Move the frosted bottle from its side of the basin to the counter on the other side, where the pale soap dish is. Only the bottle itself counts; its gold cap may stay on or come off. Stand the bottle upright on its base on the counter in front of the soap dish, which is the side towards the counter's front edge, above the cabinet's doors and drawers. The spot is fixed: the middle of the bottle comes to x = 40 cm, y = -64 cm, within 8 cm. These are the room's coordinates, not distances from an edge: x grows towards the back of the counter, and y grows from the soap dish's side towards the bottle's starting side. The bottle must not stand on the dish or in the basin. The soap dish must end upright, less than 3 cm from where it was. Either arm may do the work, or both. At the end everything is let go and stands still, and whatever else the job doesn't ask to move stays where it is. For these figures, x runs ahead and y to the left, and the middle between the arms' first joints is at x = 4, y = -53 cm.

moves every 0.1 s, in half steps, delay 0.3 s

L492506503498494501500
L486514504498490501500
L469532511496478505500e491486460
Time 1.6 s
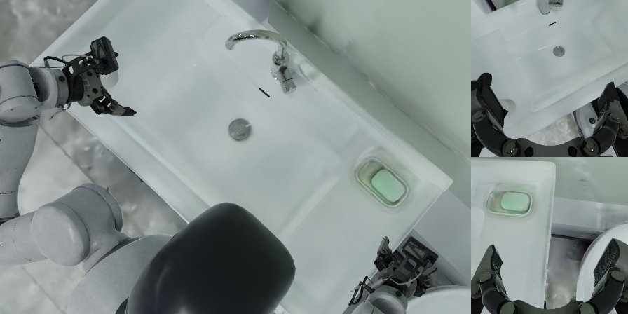C576 R604837284545561565583499444121e523834190 L447804371575560526536496407121e381805284

L456544517494468506500e491480449
L442562516489460509500
L436568520488454508500
L438570521488454508500e511500455
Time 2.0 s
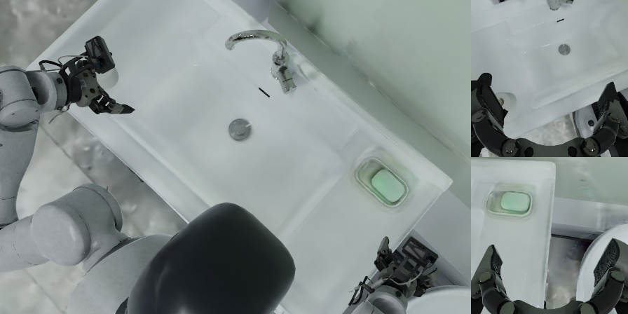C576 R604837284545561565583499444121e523834190 L442808374571562534547495412121e381805281

L443570523490454507500e507494462
L442576521489454509500
L446574523488454508500
L455572529488456508500
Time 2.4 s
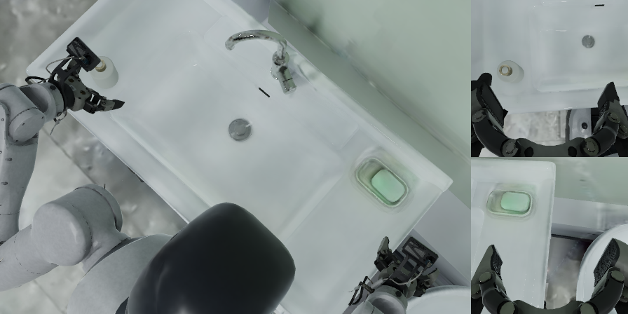C576 R604837284545561565583499444121e523834190 L426823380550570552577493436121e384805271

L459574532490456507500
L474564529492464505500
L486556526493470504500
L497536521495482503500
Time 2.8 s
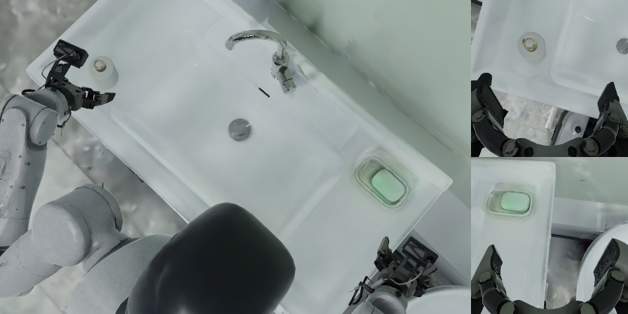C576 R604837284545561565583499444121e523834190 L414838385526577559594495466121e387809270

L504524514496490500500e498502518
L503510508e493498512
L501506502
hold
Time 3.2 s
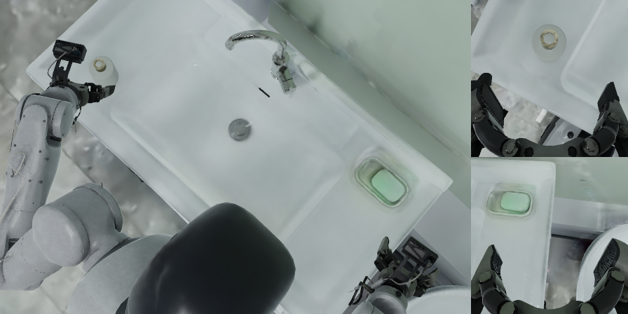C576 R604837284545561565583499444121e523834190 L412846389515579559598495482121e390812274

hold
L502512506
L500524512
L506546527
L507564541
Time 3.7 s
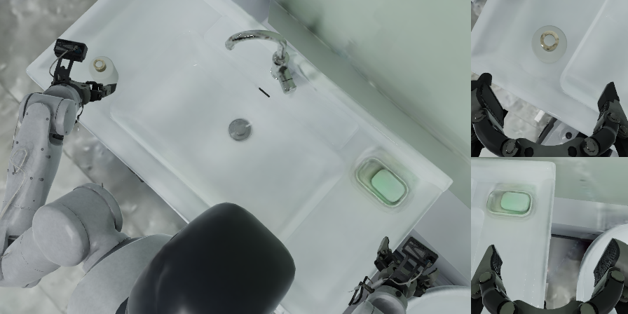C576 R604837284545561565583499444121e523834190 L412847390514579559598496482121e390812276

L510568546
L510564546
L511552538
L511544531
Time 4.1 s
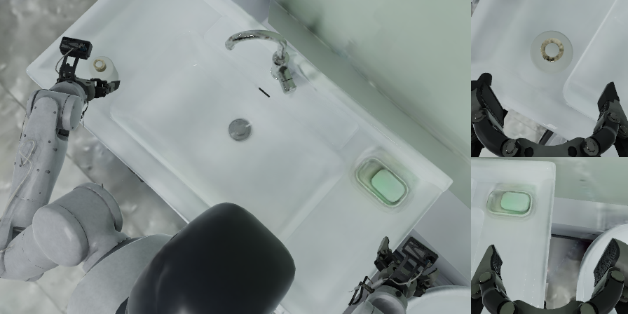C576 R604837284545561565583499444121e523834190 L413858397514579559598496482121e391814280

L507528522500500500476
L503516512500500500476
L502506506500500500460
L502502503500502500460
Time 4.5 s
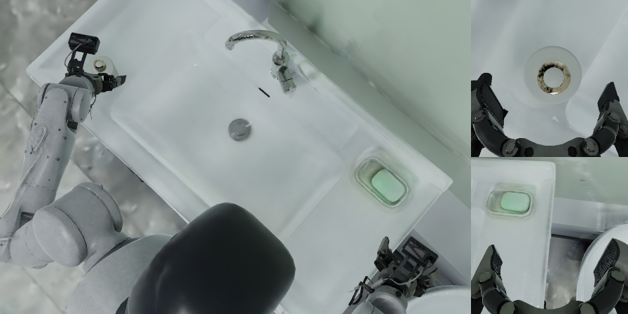C576 R604837284545561565583499444121e523834190 L414867403514580559598496483113e393816286

L501500502500502500460
L500502500500500500460
L500502500500500500460
L500502500500500500460
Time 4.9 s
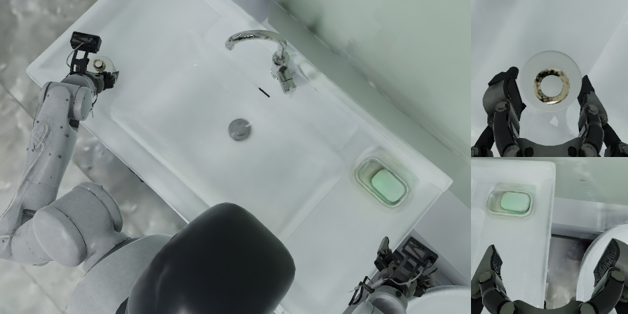C576 R604837284545561565583499444121e523834190 L414867404514579559598496482070e394817287

L500488500500500500460
L500474500
L504450502
L508432505
